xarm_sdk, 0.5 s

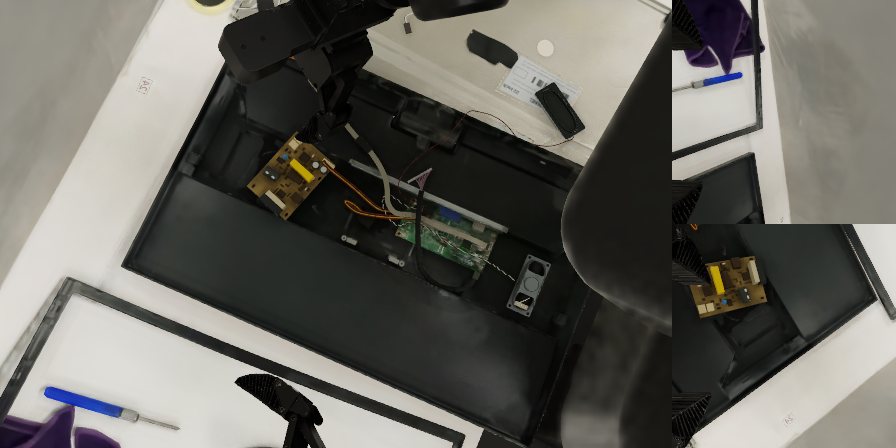R 362 -123 104, 28 29 -91, 83 -55 8, 91. L 272 226 190, 81 -12 -57, -16 -99 -3, 105. Camera 178 127 980, 8 -16 -98, -91 -42 0
right.set_servo_cartesian([362.5, -122.6, 104.3, 174.9, -23.6, 58.8])
right.set_gripper_position(738)
left.set_servo_cartesian([271.8, 225.9, 189.8, -177.5, -55.2, -11.3])
left.set_gripper_position(850)

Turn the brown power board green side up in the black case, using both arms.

right.set_servo_cartesian([336.8, -98.5, 84.1, 177.4, -16.3, 68.7])
right.set_gripper_position(720)
